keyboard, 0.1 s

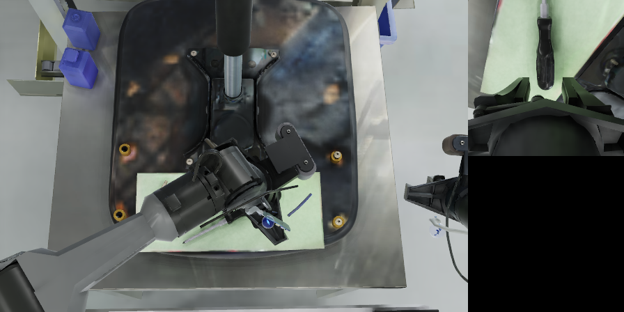R 322 792 203, 5 88 48, -99 0 11, 23. L 44 807 191, 23 96 13, -45 -1 89, 36. Camera 919, 0 95 30, 100 0 0

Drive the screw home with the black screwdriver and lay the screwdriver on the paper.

L> f4
